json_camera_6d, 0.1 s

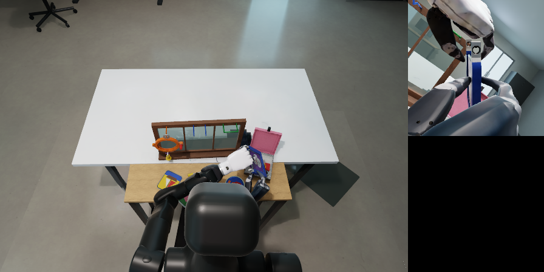R 230 159 1080, -7 -96 26, 79 -21 -57, 13, tips 1 93 166, 1 131 179, -12 97 120, -32 101 120, -51 103 118. L 212 95 1099, 45 -21 87, 78 -37 -50, 24, tips -13 110 155, -14 159 161, 5 116 106, 20 117 104, 41 119 104. Camera 1200, 1 -56 -83
{"right": {"position": [0.230, 0.159, 1.080], "rotation": [-0.608, -0.169, -0.776, 0.791, -0.210, -0.574], "gripper": 0.013, "thumb": [0.001, 0.093, 0.166], "index": [0.001, 0.131, 0.179], "middle": [-0.012, 0.097, 0.120], "ring": [-0.032, 0.101, 0.120], "little": [-0.051, 0.103, 0.118]}, "left": {"position": [0.212, 0.095, 1.099], "rotation": [-0.424, -0.906, -0.001, 0.785, -0.367, -0.499], "gripper": 0.024, "thumb": [-0.013, 0.110, 0.155], "index": [-0.014, 0.159, 0.161], "middle": [0.005, 0.116, 0.106], "ring": [0.020, 0.117, 0.104], "little": [0.041, 0.119, 0.104]}}

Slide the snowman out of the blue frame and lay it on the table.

{"right": {"position": [0.230, 0.159, 1.080], "rotation": [-0.607, -0.169, -0.776, 0.792, -0.210, -0.573], "gripper": 0.000, "thumb": [0.001, 0.093, 0.166], "index": [0.001, 0.130, 0.179], "middle": [-0.012, 0.097, 0.120], "ring": [-0.032, 0.101, 0.120], "little": [-0.051, 0.103, 0.118]}, "left": {"position": [0.215, 0.093, 1.105], "rotation": [-0.417, -0.909, -0.009, 0.792, -0.359, -0.493], "gripper": 0.031, "thumb": [-0.013, 0.111, 0.155], "index": [-0.014, 0.159, 0.161], "middle": [0.005, 0.116, 0.106], "ring": [0.020, 0.117, 0.104], "little": [0.041, 0.119, 0.104]}}
